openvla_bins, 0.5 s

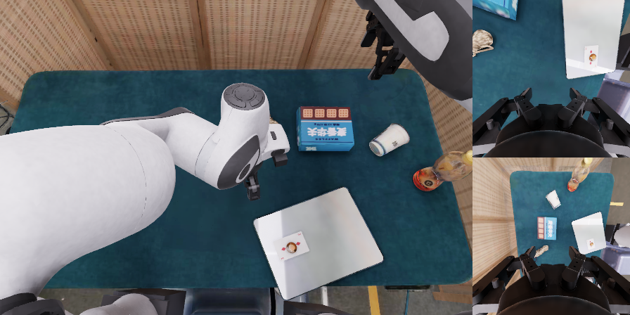R 268 -197 590, 2 38 93, 1 93 -38, 74. L 30 59 770, 5 49 87, 23 84 -49, 85. Camera 868, -2 -38 -93

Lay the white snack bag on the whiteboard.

128 128 128 128 128 128 223 85 113 135 133 134 142 254
